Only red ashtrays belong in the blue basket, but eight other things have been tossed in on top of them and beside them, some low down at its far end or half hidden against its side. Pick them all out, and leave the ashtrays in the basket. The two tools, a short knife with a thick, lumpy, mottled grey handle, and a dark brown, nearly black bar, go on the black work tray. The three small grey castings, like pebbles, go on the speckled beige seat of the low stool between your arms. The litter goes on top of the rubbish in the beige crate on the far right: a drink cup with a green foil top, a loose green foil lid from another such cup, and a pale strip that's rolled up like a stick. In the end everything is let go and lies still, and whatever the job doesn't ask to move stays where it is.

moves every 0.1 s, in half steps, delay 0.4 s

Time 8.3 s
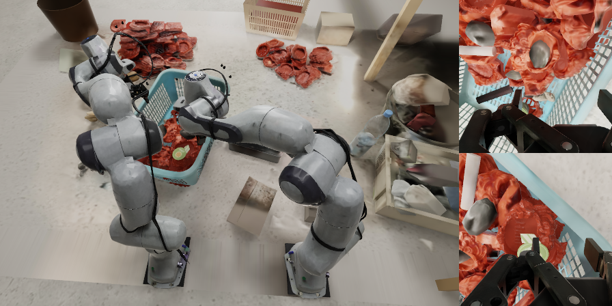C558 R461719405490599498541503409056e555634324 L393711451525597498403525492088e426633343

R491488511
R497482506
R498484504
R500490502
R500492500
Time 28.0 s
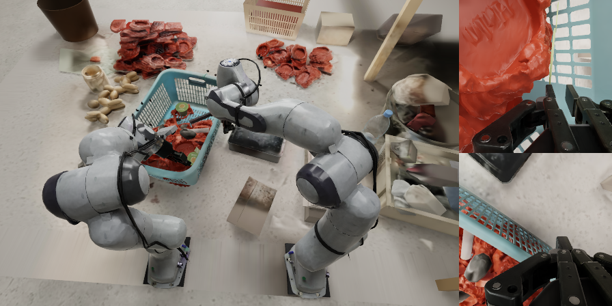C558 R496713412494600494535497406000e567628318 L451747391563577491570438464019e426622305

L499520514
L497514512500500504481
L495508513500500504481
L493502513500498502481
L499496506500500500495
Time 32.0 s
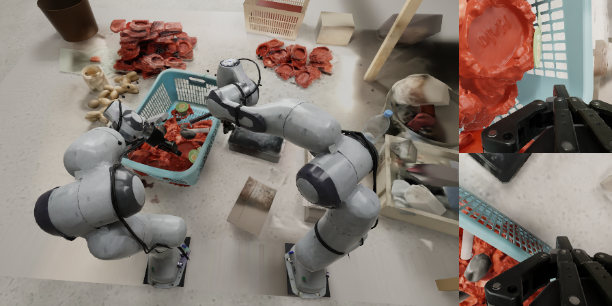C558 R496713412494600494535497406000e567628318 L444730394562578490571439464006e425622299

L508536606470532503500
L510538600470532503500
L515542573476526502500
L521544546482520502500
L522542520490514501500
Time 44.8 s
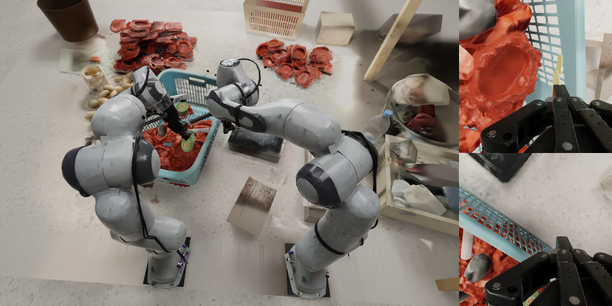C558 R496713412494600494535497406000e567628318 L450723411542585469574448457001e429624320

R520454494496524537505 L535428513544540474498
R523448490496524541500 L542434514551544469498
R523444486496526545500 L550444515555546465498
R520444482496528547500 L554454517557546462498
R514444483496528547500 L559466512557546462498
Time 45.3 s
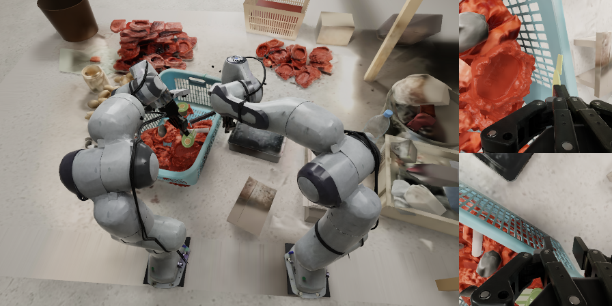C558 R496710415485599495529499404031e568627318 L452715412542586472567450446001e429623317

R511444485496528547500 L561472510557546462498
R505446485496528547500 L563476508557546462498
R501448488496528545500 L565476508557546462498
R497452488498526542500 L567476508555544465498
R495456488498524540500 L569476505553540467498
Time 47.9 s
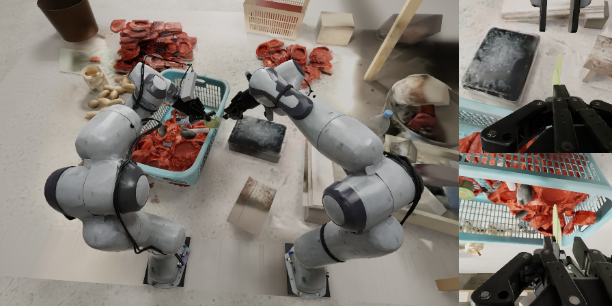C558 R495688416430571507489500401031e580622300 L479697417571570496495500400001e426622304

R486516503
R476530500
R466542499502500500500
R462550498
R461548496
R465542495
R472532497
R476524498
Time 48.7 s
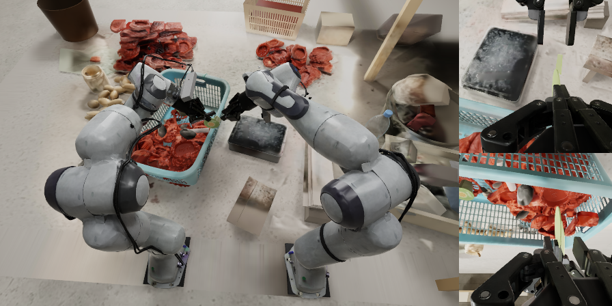C558 R492691417430571508489500401031e579622302 L479697417571570496495500400001e426622304

R486514497
R492506497
R496500496
R498498496
R498498496
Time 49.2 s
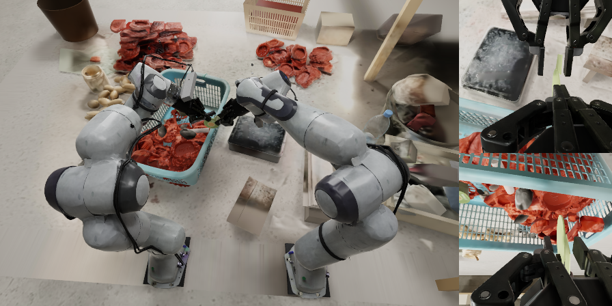C558 R486699417430571508489500401031e576623306 L479697417571570496495500400001e426622304

R498498496
R502498498500500500470
R504498498500500500470
R508496499500500500470
R508496499500500500485
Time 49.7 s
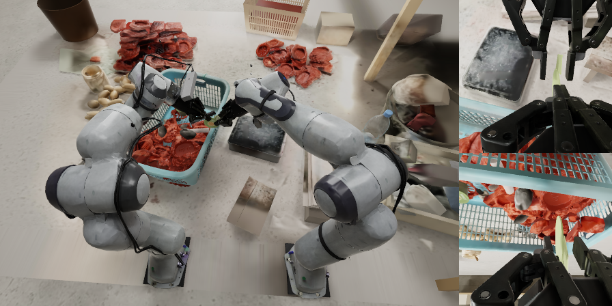C558 R485700417430571508489500401031e576623307 L479697418571570496495500400001e427622305

R508496497
R508494497
R508494497
R508494497
R508494497
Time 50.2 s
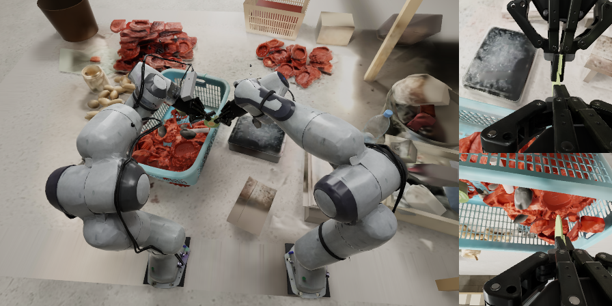C558 R485699417430571508489500401003e576623306 L479697418571570496495500400001e427622305

R508494497
R508494497
R508496497
R508496497
R506498497 L498502496
R506498497 L498504496
R504498500 L496504498
R504498500 L496504498
L496504498
L496504498
L496504500
L496504500
L496504500
L496504500
L496504500
L496504500
L494502501500500502514
L494502501500500502514
L494502501500500502514
R496504496 L496500500
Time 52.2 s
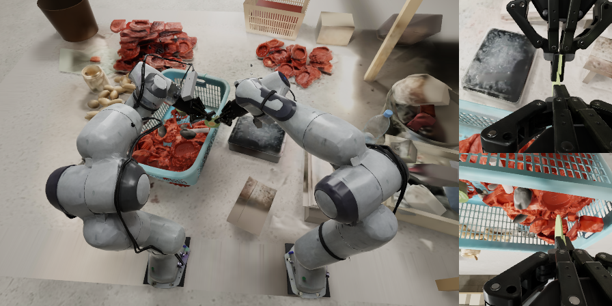C558 R485699416430571508489500401003e576623306 L479697418571570496494500400001e427622305

R487512491 L484480500
R485516491 L472464501
R509514489 L441448512501504506500
R533510489 L418436520501508512500
R583508484 L401458540501516530540
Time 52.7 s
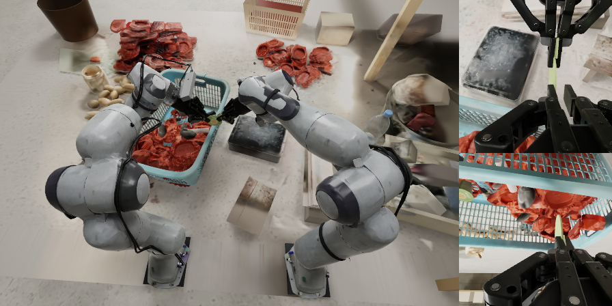C558 R488697418430570509488501401003e577623305 L478697418571570496495500400015e426622305

R628504478 L395486560501524548540
R668502468502502498497 L415524575498530560540
R687502458 L434552585496532567540
R692506451501512492497 L456578585495534569528
R692510447499520486497 L474590581495536571516
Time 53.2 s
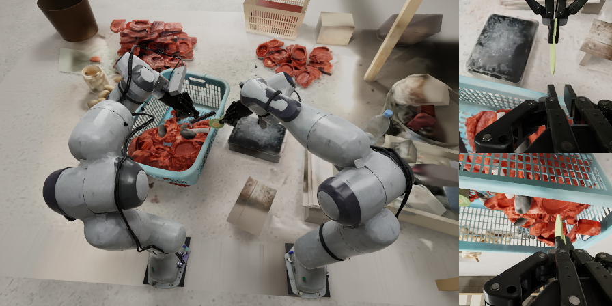C558 R492700416430571508489500401003e578623303 L463692420563577495491501400021e426622306

R688512446498528480497 L485608578497536571500
R684514446496532478497 L491620577499534568500
R682512448496538476497 L496632567501524548500
R684512450496542474497 L499640556501514528500
R684512454495548472497 L496618537499506512500
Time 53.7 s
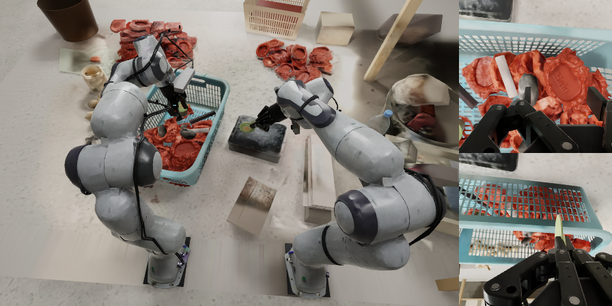C558 R527702411434574512483500402003e585622289 L448705431522596485473491404068e431624322

R687512458495550470497 L492596519
R687512462495554468497 L495552507
R688514466497556466497 L498518500
R690514468497558464497
R688514468496558462497 L504490500
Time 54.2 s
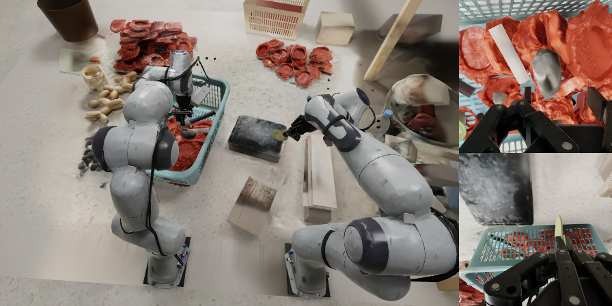C558 R562706402451584522460501408003e587624272 L446731440494598483465482408068e438630337

R688512470496560460497 L504490500
R686510470496560460497 L504490500
R686510468496560460497 L504490498
R686508466494560460497 L504492498
R687506464494560460497 L504494496
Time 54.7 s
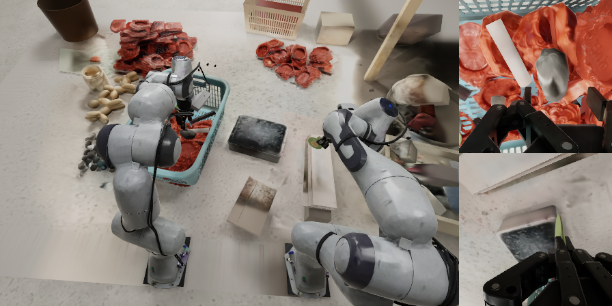C558 R599710395479593530432509427003e580627263 L445736441494598482465481408068e439631340

R687506464494560460497 L504498496
R689506462494558460497 L503502494
R689508460494558462497 L503504494
R687508456492556463497 L504504496
R686504452493554465497
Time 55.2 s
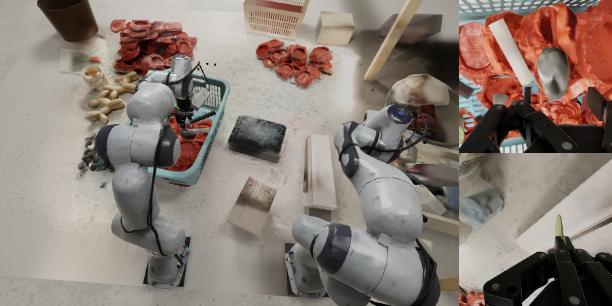C558 R634712386514595527414525456003e571627265 L446735442494598484465483408068e439631339

R686498450495552466497
R686494450495550468497
R688494448497546470497
R688494448497544470497
R688496446497540472497
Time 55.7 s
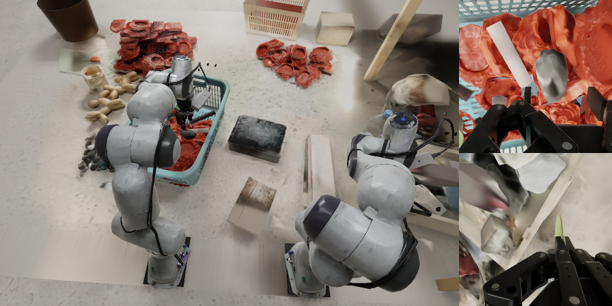C558 R668714372545589511412546487003e566625278 L446735441494598483464482408068e439631339

R686498446500538476497
R685500444500532478497
R687502444500528480497
R689508440503520486497
R691514437503512490497
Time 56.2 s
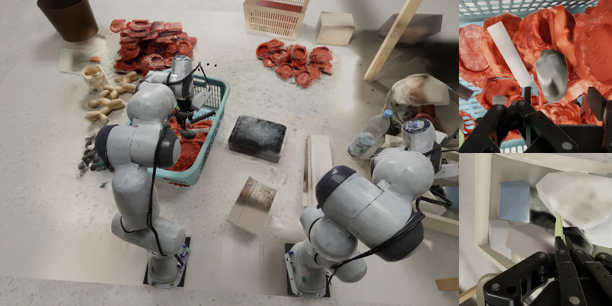C558 R699712355562578490423563510003e575622291 L446735441494598483464482408068e439631339

R692526433503506494497
R690538429
R677560441
R664578452
R634580473502494498497
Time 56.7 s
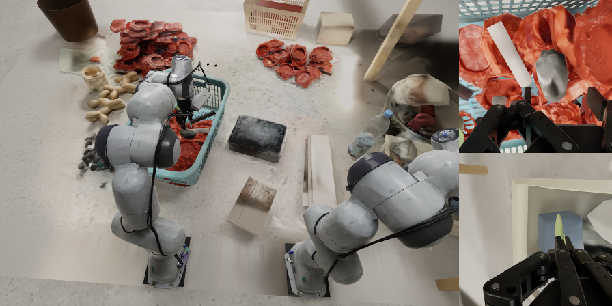C558 R729712338567571477432570521003e594623298 L446735441494598483464482408068e439631339

R609574489500494498497
R575548505502494498497
R550522513502494496497
R532504517502496496497
R524496516502496496497
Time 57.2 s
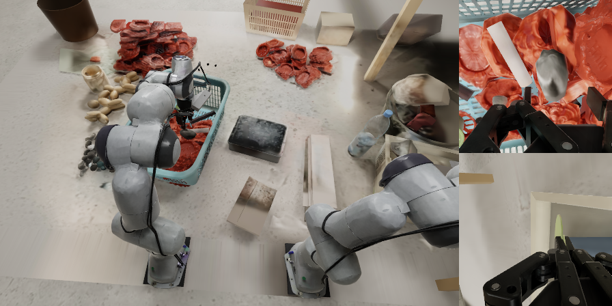C558 R755723324566571476433570523003e615628300 L446735441494598483464482408068e439631339

R519496514
R517500514
R515504513
R513506511
R511508507
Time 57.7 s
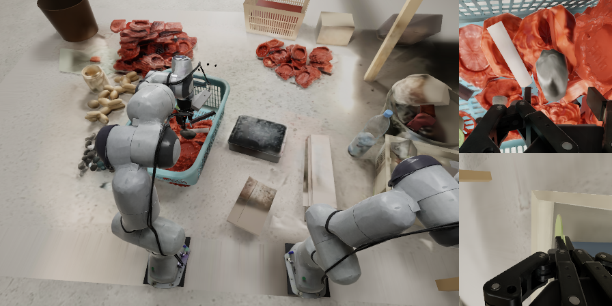C558 R761727323566571477432570523003e622632301 L446735441494598483464482408068e439631339

R506506503
R502502502
hold
R498496500
R498496500
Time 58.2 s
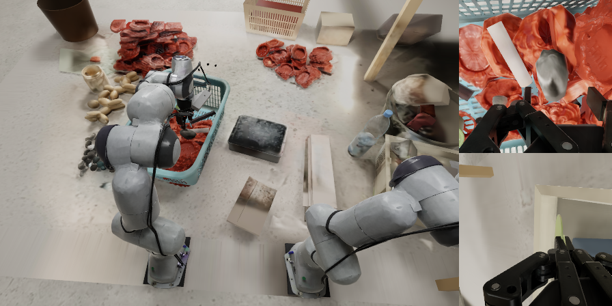C558 R763727325567571478433571522003e623633301 L446735441494598483464482408068e439631339

R496498498
R496498498
R496498498
R496498498
R496498498
R496498498
R508516495 L496516498500490500494
R519534492 L493530495500480500494
R535556489 L493550491500470500494
R549574485 L495564488500464500500
R557580486 L501570490500470498500
R559578488 L505574491500478496500
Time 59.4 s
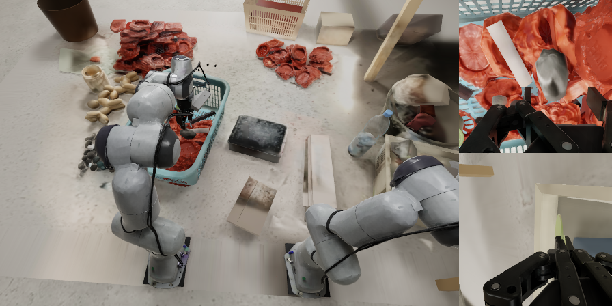C558 R763728325568571478433571522003e625634301 L446736441494598484465482408065e439631339

R552564493 L510564495499484494500
R542550496 L510556499497488494500
R532538499 L510546501498490496500
R526532499 L510540503498490496500
R520522500 L511528505500492496500
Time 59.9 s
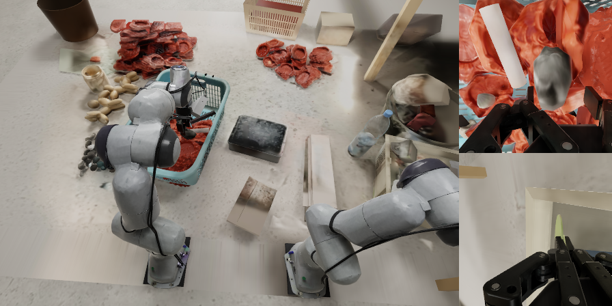C558 R768739322567571478432570522003e632638302 L443746438494599484478483404062e439631340

R516514500 L513520505500492496500
R514508501 L513512505500492496500
R512504501 L513510507499492494500
R510504501498502498521 L513508507499492494500
R506504503500502498521 L513508505498492496500
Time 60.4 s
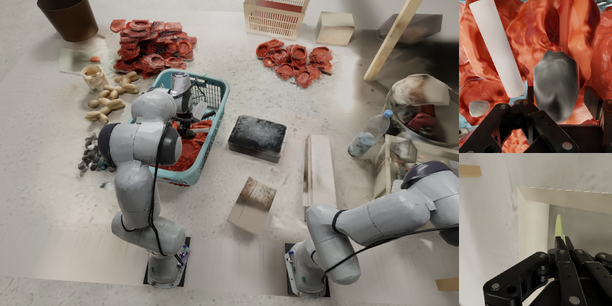C558 R771746322567571479432570523003e637643303 L443752437494598483479483404062e439632342

R502504504500502500521 L509508505498494496460
R498502500500500500510 L507506505498496498460
R480494504 L505502508500498498460
R465488507 L503498510500498500460
R443476514 L501486508500500500460
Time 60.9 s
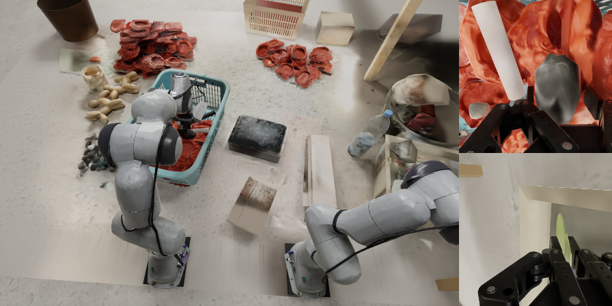C558 R773747322567571478433571523019e638644304 L444753437496599483481483403062e439633342

R423466515 L501474506500500500460
R415430512 L500448504500500500460
R412396504 L502424500
R417370498 L501394494
R419362494496504504500 L499374490
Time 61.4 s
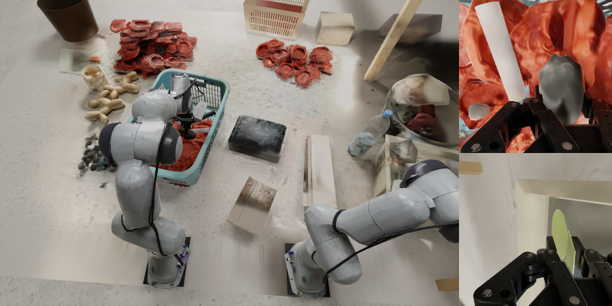C558 R772747325568570479433571522024e637643305 L444753437497599483482483403045e440633342

R423384493497504508500 L497378486
R429412495497504508500 L492390485
R439454494499502510500 L490428485
R451486493499502510500 L489458485
R459504492499502510500 L487480487497502506490
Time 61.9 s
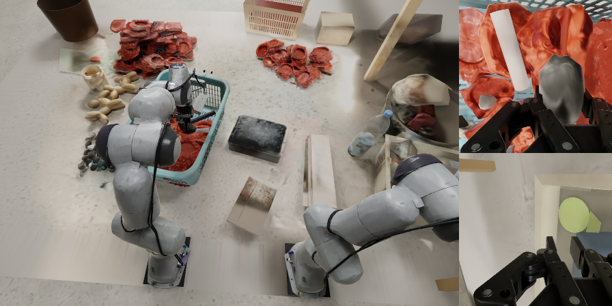C558 R765728328570568479436573522024e626634304 L445741439498599483483483403045e439631340

R465510491499502510500 L487488487497502506490
R467508493499502510500 L487488489497502506490
R467504493499502508500 L487488489499502506490
R471500495499500506500 L487486493499502506490
R477496494 L491488495
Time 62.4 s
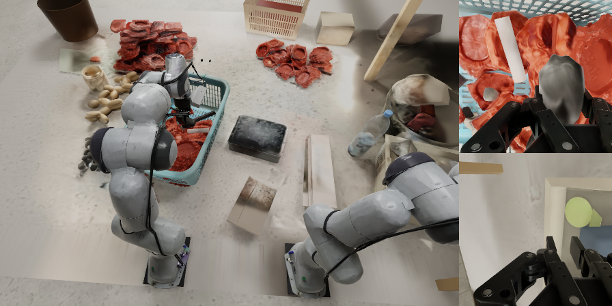C558 R761718328570568479436573523024e618630302 L446732439500599484483484403045e437629336

R485494493 L495488494
R493496495 L500492496
L502496496
R504502500
R506504501 L502502498
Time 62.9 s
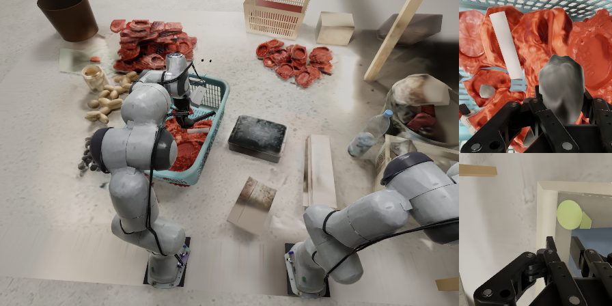C558 R757720328568570478433571522024e616629301 L444731438497598482483482403045e437629336

R506504503 L502504498
R506504503 L502504498
R506504503 L502504498
R506504501 L502504498
R506504501 L502504498
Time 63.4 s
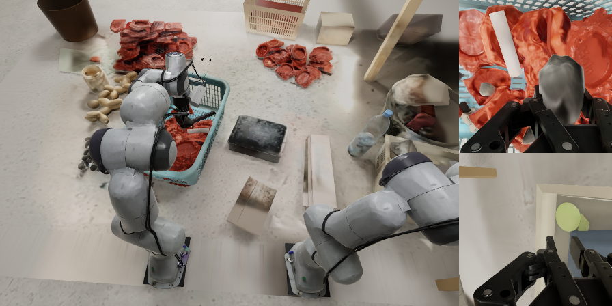C558 R756719327567571478433571522024e615628301 L444730438497598483483482403045e437629335

R506504501 L502504498
R506502501 L502504498
R506502501
R506500501
R506498501
R506498503
R506498503
R504498502
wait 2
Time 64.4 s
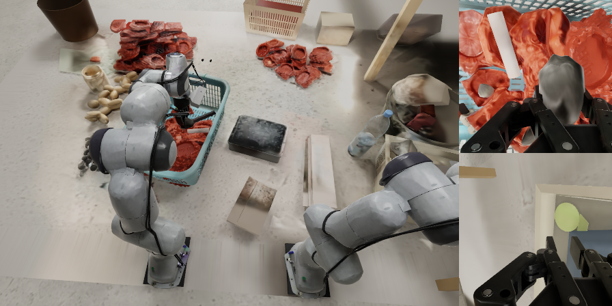C558 R756719327567571478433571522024e615629301 L444730437497598482482482403045e437629335

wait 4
R479496510 L515482487
R458494520 L530464475
R414490543 L563444444
R373486560500502502500 L590430413
R334480574501502512500 L615430382500504498490
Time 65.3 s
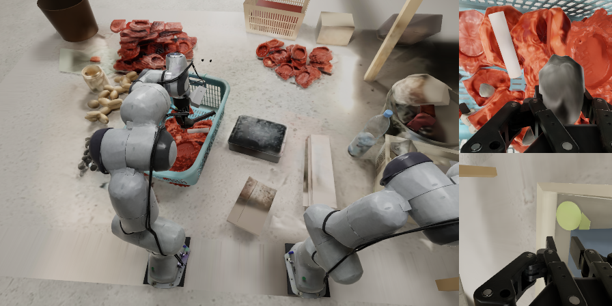C558 R757719328567571478433571522024e615629301 L444730438497598483482482403045e437629334

R309476577500500520500 L628434365502508498490
R299476578503498532526 L631448355504512496490
R296480574502496538526 L628460353506514495490
R300484572502494544525 L629478355507518493490
R304488571505492548513 L631492359509518491490
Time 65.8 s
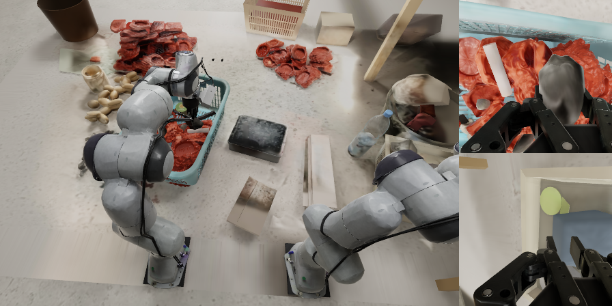C558 R744720339566573481431568523024e609626301 L460721428497599484482484403045e437625325

R308492573505490552500 L638512364509518489490
R310494575507490556500 L642526366509518485490
R312494576508490558500 L644536368507518485490
R317490580508488560500 L642542370507518485490
R321484584508488560500 L637556374505516487490
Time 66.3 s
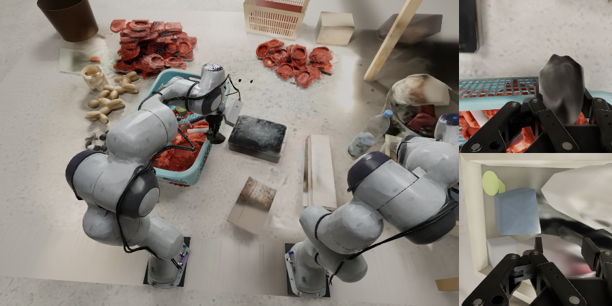C558 R711717358545588487415547523050e593622299 L486715402497599489471489405045e433622307

R325480585508488560500 L635568378505514487490
R328472587508488560500 L624592388503512488490
R330468589508488560500 L617612396499508490490
R334464590508488558500 L595628422495504492490
R336460592506488558500 L579636444491500495490
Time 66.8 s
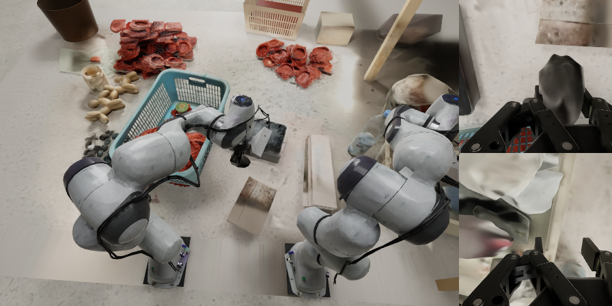C558 R678716375510599496402511519050e588622298 L513724377502600496458497409045e432622298

R338456592505488554500 L555618471490498497490
R338454592505488550500 L537596488490496497490
R345456585504490542500 L526570499492496499490
R351458577501492536500 L520550502494496499490
R377464556499496526500 L516528502
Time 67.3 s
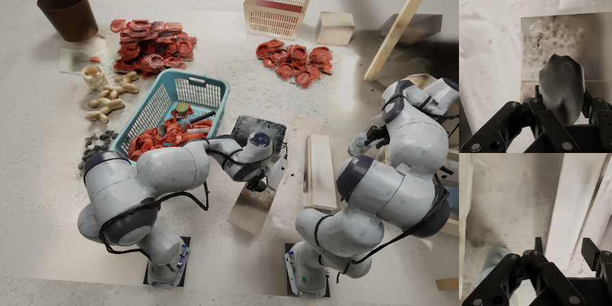C558 R647710393475597503404475512050e589622300 L529744360506600501453503412045e439622301

R399470540496498518500 L514514503
R436480520493500513500 L512514501
R460486506493500509500 L512514501
R478492496493502507500 L512512501496498500514
R483494494495502507500 L510512501496500500514
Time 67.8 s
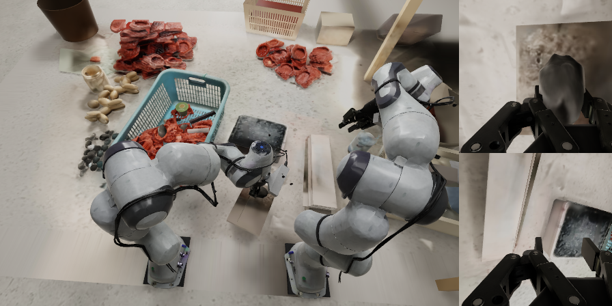C558 R621703409454589506411454505050e590623305 L532755359506600498453501412045e445623308

R483494494495502507500 L510510501496500500514
R483494494495502507500 L510508501496500500511
R485494493494502505500 L510476503
R490496497 L511442505
R494498499 L499404512
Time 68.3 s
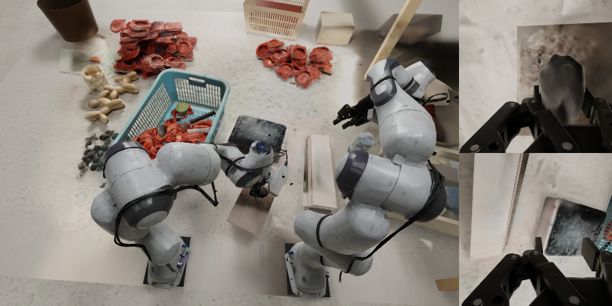C558 R616701412453588505412452504050e590623306 L532756359506600498454501411053e446623309

L486374517
L452348549
L423334574498496498500
L397340598494492499500
L384354610488486499500
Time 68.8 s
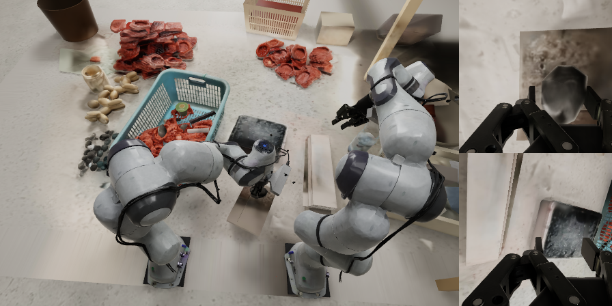C558 R614701411451587503413450506050e590623306 L534754359505600496454499411059e446623310

L379378616484482498479
L381400618480480498479
L381424622476476500479
L384440626474474501494
L388452631472474501500
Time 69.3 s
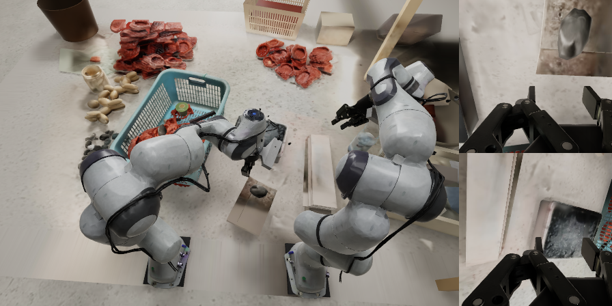C558 R614701411450587503413450506050e590623306 L519731377503600495460497408059e437622303

L391460639472474503500
L391466643472474503500
L391468645472474503500
L390478647474476503500
L388488647476478502500
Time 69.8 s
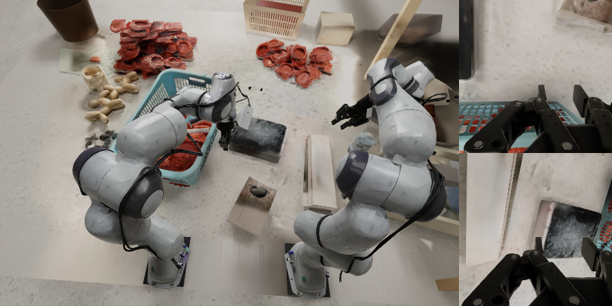C558 R614701411450587503413450506050e590623306 L494720400503599484480485403038e436622311

L389508645478482500500
L391526643480484498500
L398550634485492495500
L404566630489496493500
L418580610493502493500
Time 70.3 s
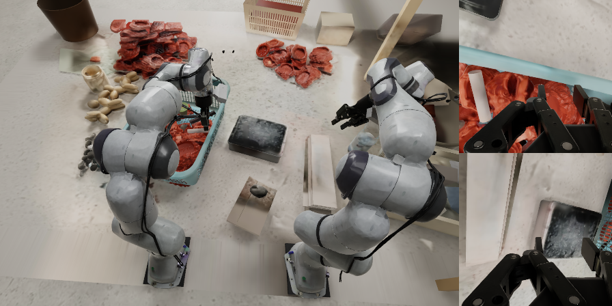C558 R614701411450587503413450506050e590623306 L471720427503595470500470405038e440629334

L429586593495504492500
L454572561497504492500
L475556537499504492500
L492520521503504492500
L501488512503504490500
